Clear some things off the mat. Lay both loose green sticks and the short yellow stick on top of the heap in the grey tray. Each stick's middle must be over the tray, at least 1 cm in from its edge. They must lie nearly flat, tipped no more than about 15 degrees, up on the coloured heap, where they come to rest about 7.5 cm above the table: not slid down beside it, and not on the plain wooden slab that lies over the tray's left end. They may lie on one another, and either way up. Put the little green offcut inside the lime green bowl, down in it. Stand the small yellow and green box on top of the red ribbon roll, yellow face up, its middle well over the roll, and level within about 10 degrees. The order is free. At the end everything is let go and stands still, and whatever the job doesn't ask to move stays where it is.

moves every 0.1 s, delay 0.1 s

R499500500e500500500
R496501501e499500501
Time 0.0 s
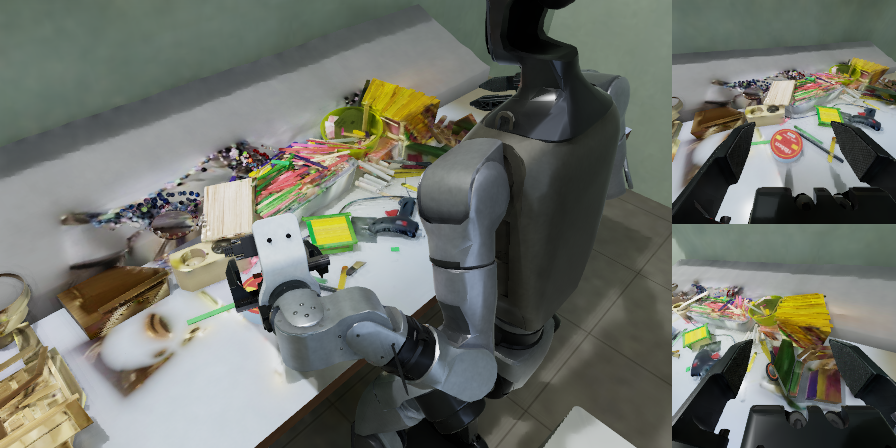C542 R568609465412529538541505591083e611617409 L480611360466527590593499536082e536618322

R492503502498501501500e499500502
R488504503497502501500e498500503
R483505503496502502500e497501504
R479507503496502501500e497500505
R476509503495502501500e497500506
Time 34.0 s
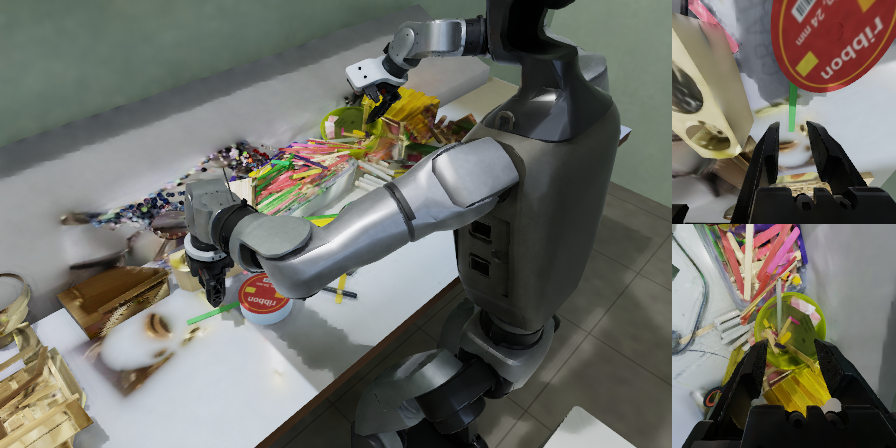C542 R513620462453586519453457577049e577577446 L456647367489599494547500412028e491591337

hold
L499502498
L500504498
L500506497
L500507498
L501507498
L502508498
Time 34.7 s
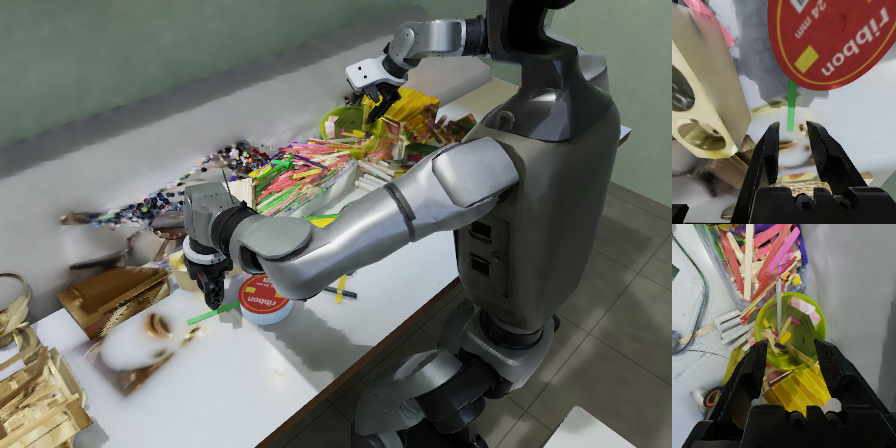C542 R513620462453586519453457577049e577577446 L455648366488599494548501412028e491591337

L502509498
L502508499
L502509498
L502509498
L502509499
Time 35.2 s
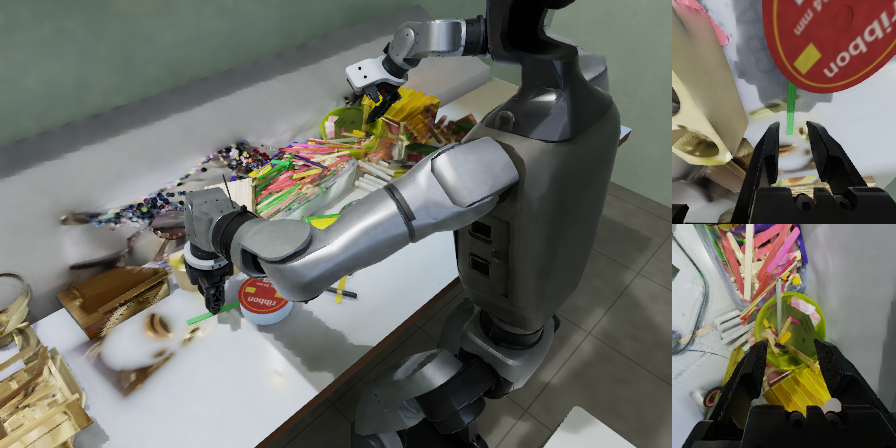C542 R513620462453586519453457577049e577577446 L455650366488599494548501412028e491592337

L502508499
L502508499
L502509499
L502509499
L502509499
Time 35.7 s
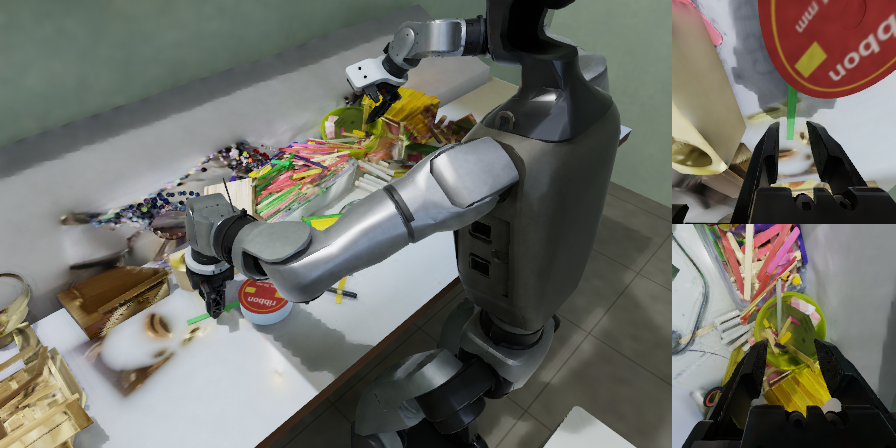C542 R513620462453586519453457577049e577577446 L455652366488599494548501412028e492593337

L502509499
L503508499
L503508499
L502508499
L500500500500500500500
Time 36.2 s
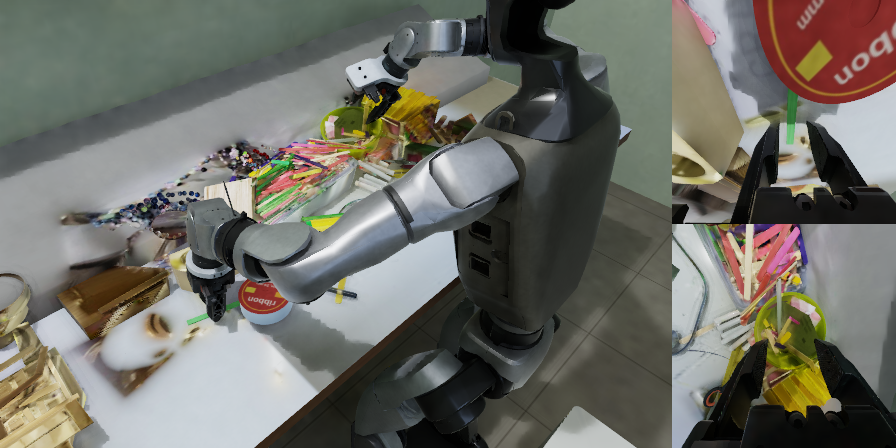C542 R513620462453586519453457577049e577577446 L455654366488599494548501412028e492594338

hold
hold
hold
L501502499
L501502499
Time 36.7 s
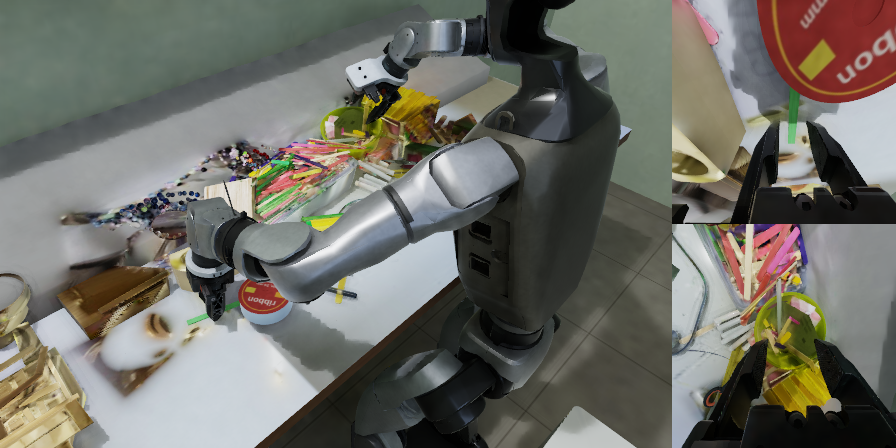C542 R513620462453586519453457577049e577577446 L455654366487599495548501412028e492593338

L500502499500500500472
L501502499499500500472
L500501499500500500486
L501501500500500500493
L501501500500500500493
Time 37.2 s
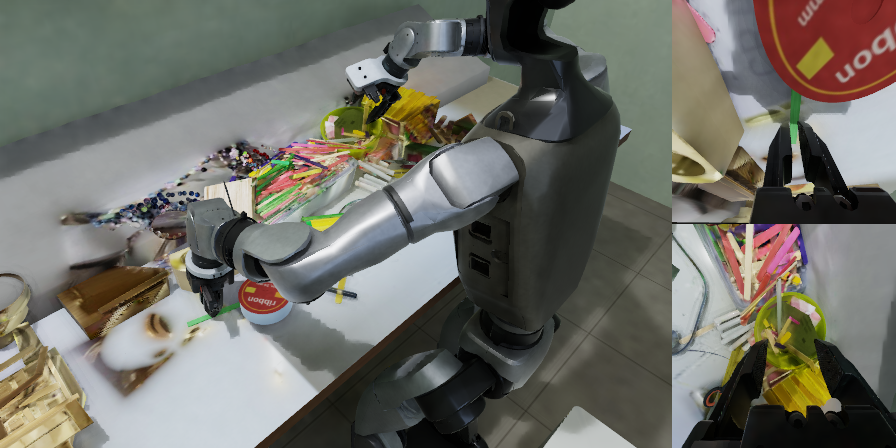C542 R513620462453586519453457577049e577577446 L455654366487599494548501412008e492593338

L501501500500500499493
L499493499
L498486498
L497479499
L495474501
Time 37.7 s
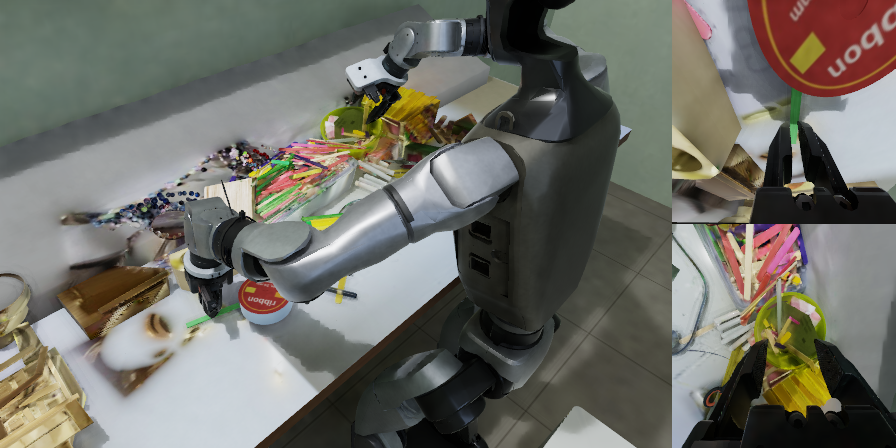C542 R513620462453586519453457577049e577577446 L454651364488599493548499412008e491592337

L496481504
L497489503
L499495503
L498495503
L498495503
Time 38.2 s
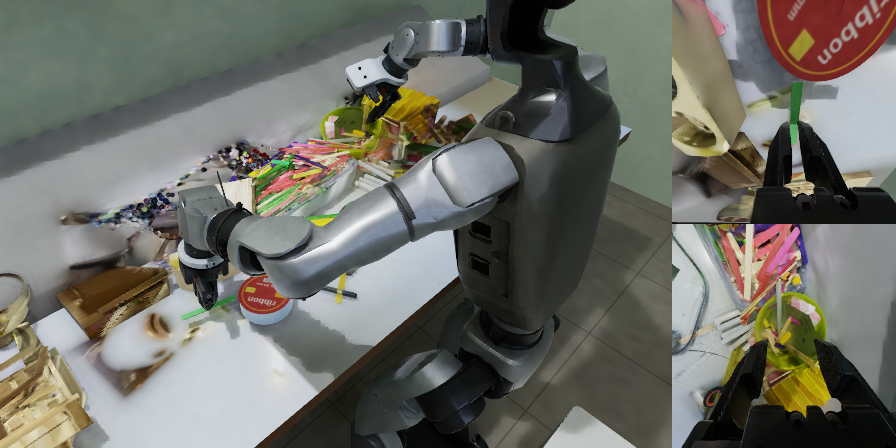C542 R513620462453586519453457577049e577577446 L454648365489599493548500412008e491590337

L498495502
L498496502
L499497502
L499498501
hold
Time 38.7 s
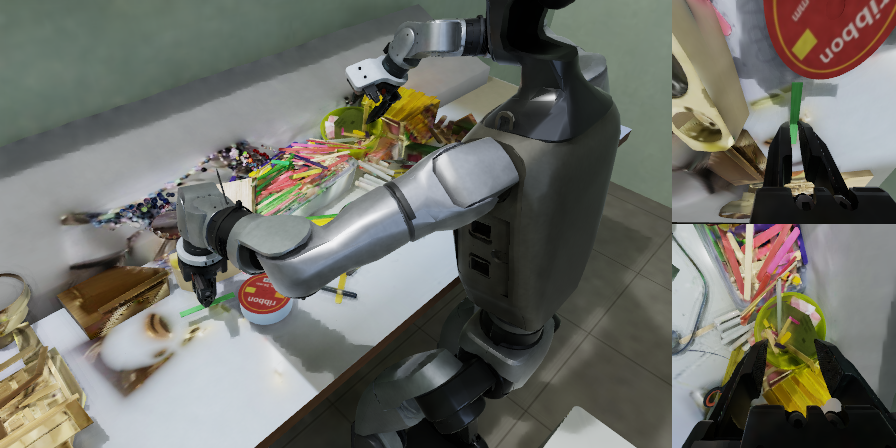C542 R513620462453586519453457577049e577577446 L454647365488599494548501412008e491590336

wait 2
L503494509503501501493
L507487518507501501493
L512478532512501502493
L517473540515501501493
L519468547518502502493
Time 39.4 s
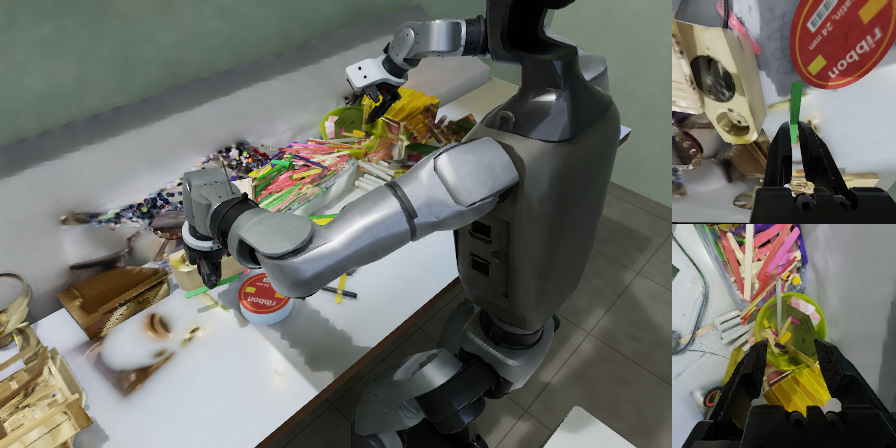C542 R513620462453586519453457577049e577577446 L456640374486599506546512412008e491588336

L520466548519502502493
L515474537514501501493
L510482526510501501493
L507490518507500500493e498496503
L507492517506501500493e498495502
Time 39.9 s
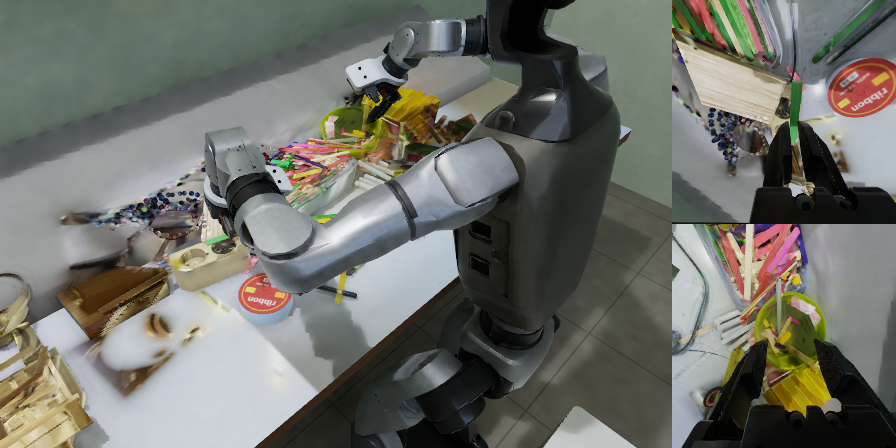C542 R513620462453586519453457577049e577577446 L462630388484596525544529415008e491587336

L507494516506501500493
L507496515505501500493
L507494515506501501493
L505495512504501500493
L505496513504500501493
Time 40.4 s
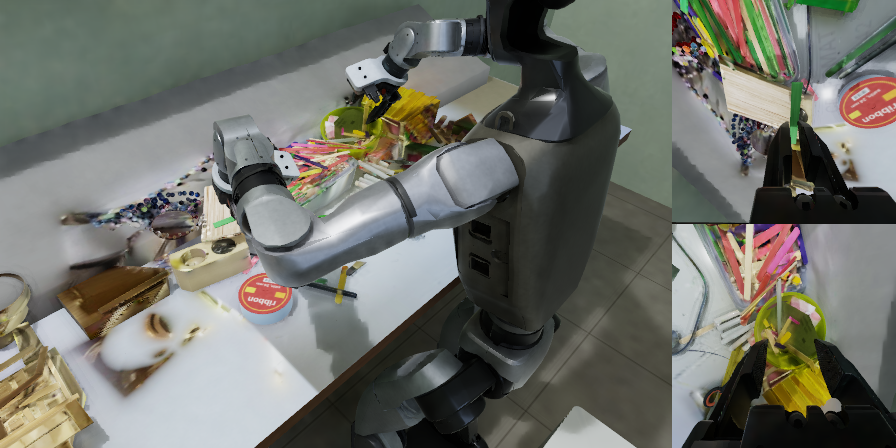C542 R513620462453586519453457577049e577577446 L464627394483593532543536417008e490586337

L506496516504500501493
L507497517504500501493
L506497517503500502493
L506498516502500502493
L506498517502500502493
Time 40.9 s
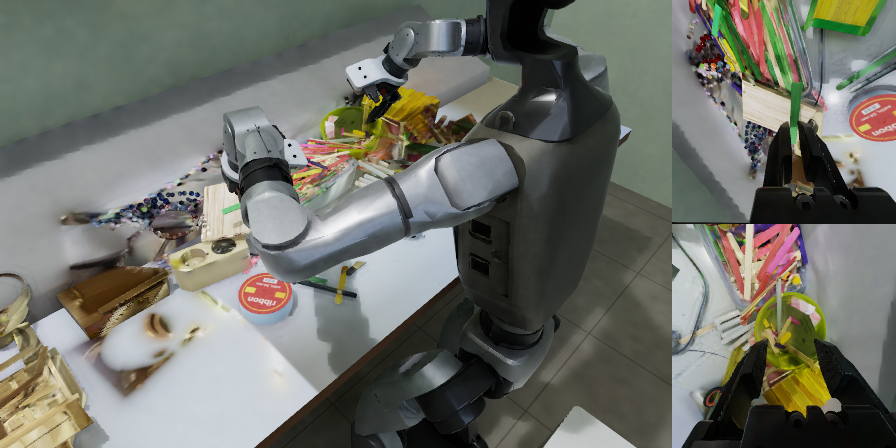C542 R513620462453586519453457577049e577577446 L467625400483592536543540419008e490588340

L506498516503500502493
L504499511e498498506
L504500512501500502493e498497509
L505502514499499502493
L508504517499499502493
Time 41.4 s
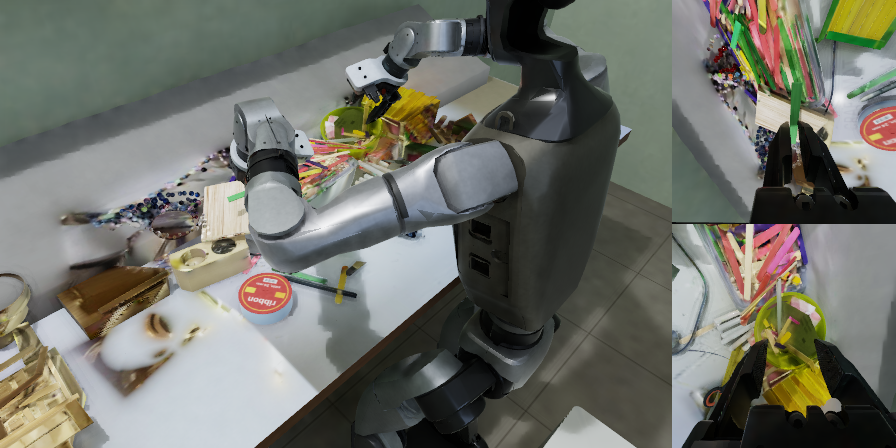C542 R513620462453586519453457577049e577577446 L469623406481590539542543421008e489588344

L507504516498499503493
L506503515498499504493
L506502516499499504493
L505502516499498504493
L503502512499499503493
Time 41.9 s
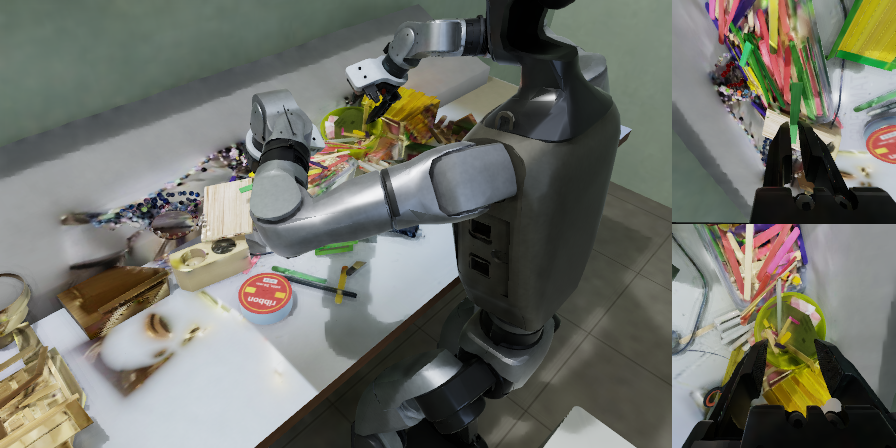C542 R513620462453586519453457577049e577577446 L472625413477590537542543420008e488589352

L502503512499499503493e499496513
L503503513499499503493e500495514
L506504517
L508507516498499502493
L505505516499498503493
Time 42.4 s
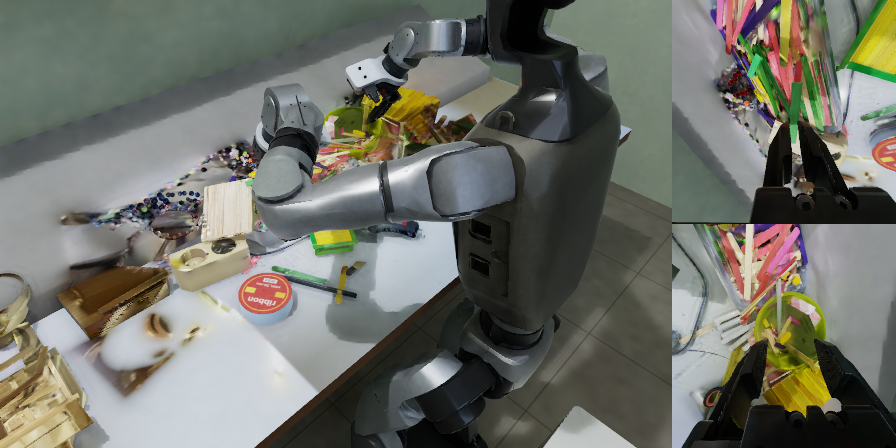C542 R513620462453586519453457577049e577577446 L474626418475590535542543420008e488588357

L505504517499498504493
L504504516499499504493
L503502512499500503493
L502501511499499503493
L503501513500499503493e503495514
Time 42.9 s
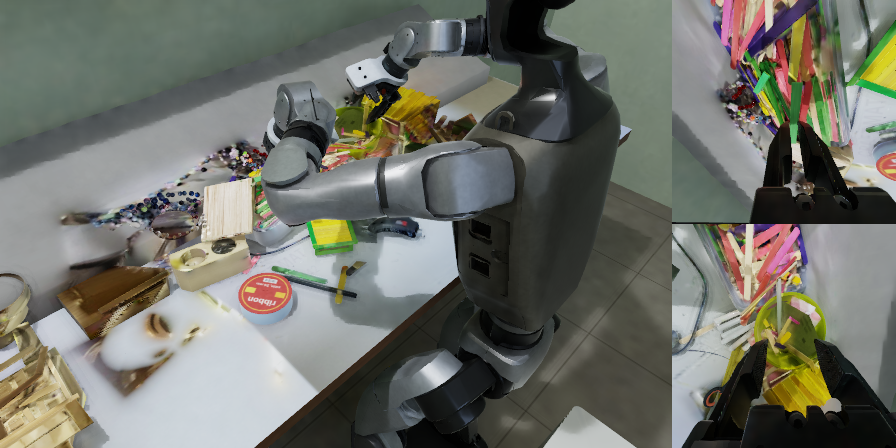C542 R513620462453586519453457577049e577577446 L476628423472590532543542420008e490589365

L505501515500500504493e504494516
L504503512500500503493
L505504512
L504501512500500502493
L504500512
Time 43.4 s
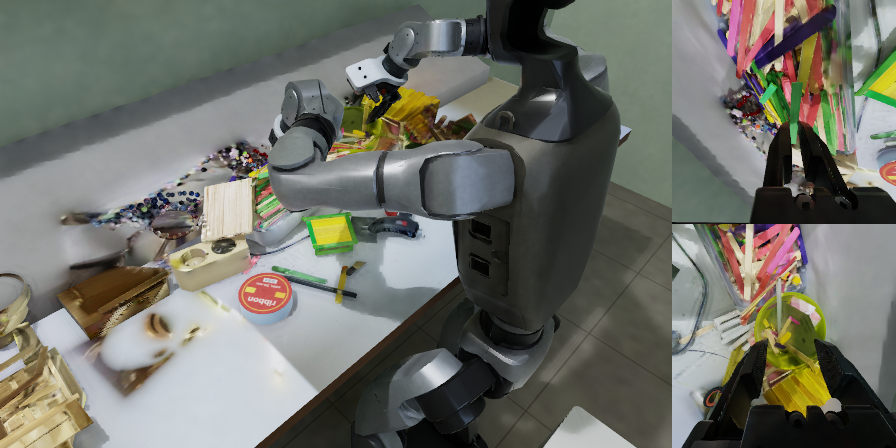C542 R513620462453586519453457577049e577577446 L477629428469590531543542420008e491588369

L503500510500500503493
L503500510500500503493
L502498509501500504493
L502498509501500504493
L501498508501501503493
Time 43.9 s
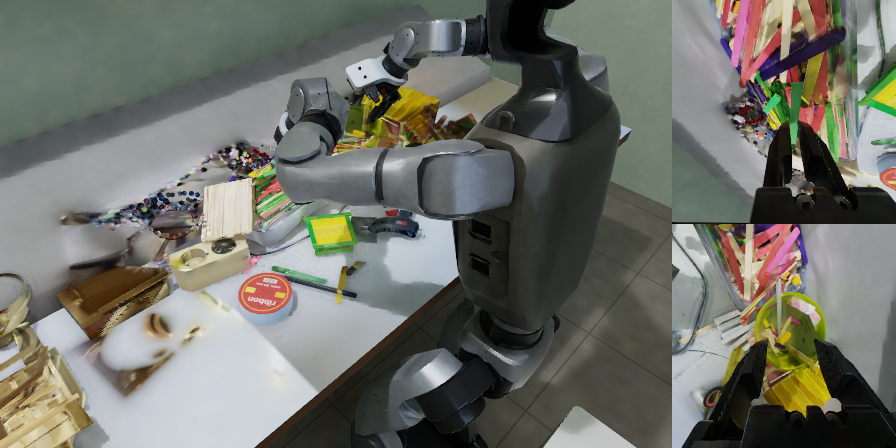C542 R513620462453586519453457577049e577577446 L478630430468590529544541420008e493589373

L501499508501501503493
L501499508501501503493
L503500509501502503493
L501500508501501503493
L501501508501501503493
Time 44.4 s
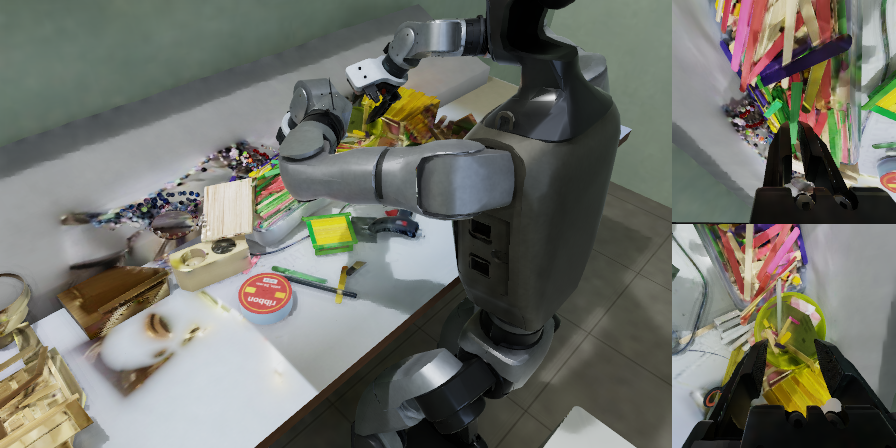C542 R513620462453586519453457577049e577577446 L479631432467590528544541420008e494589375

L502501508501502503493
L502502508501502503493
L502502507501502503493
L502501506501501503493
L502500505500501503493e501496504
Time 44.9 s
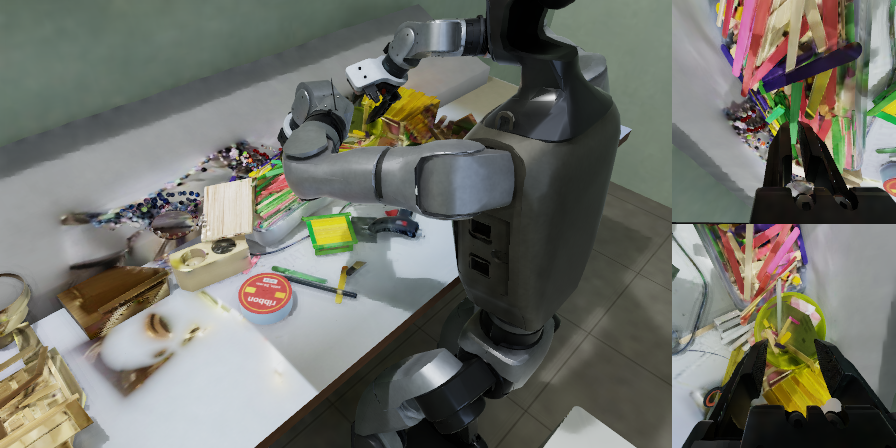C542 R513620462453586519453457577049e577577446 L479632433466590529544542421008e495590376

L501499504500501502515e501496503
L502499503500502501515
L502499503501502501511
L501498504
L501498503
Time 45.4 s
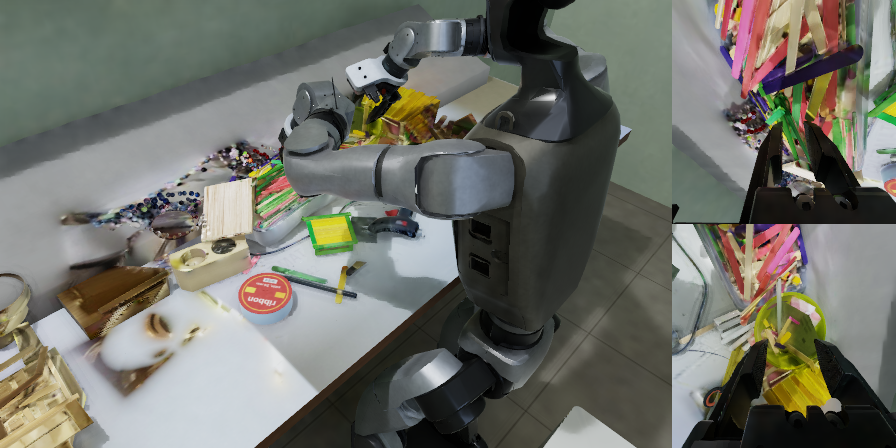C542 R513620462453586519453457577049e577577446 L479633434466590529543542420021e495589377

L500499502
L500499502
hold
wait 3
L500493494498504500500
L500486488495509500500
